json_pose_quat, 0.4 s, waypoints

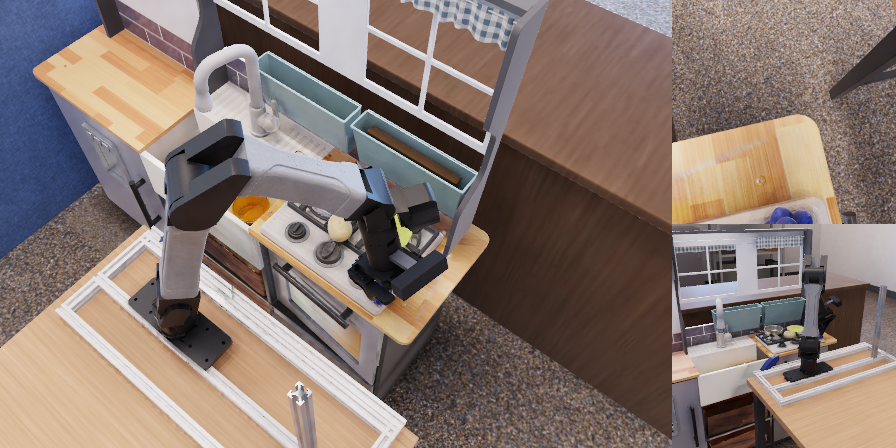R 266 -240 39, -8 -39 -92, -97 22 -1, 53. Camera -163 -485 982, 43 34 -84, 63 -78 0
{"arm": {"position": [0.266, -0.240, 0.039], "rotation": [0.157, 0.610, -0.766, 0.128], "gripper": 0.053}}

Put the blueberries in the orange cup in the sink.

{"arm": {"position": [0.266, -0.238, 0.032], "rotation": [0.152, 0.619, -0.760, 0.126], "gripper": 0.054}}
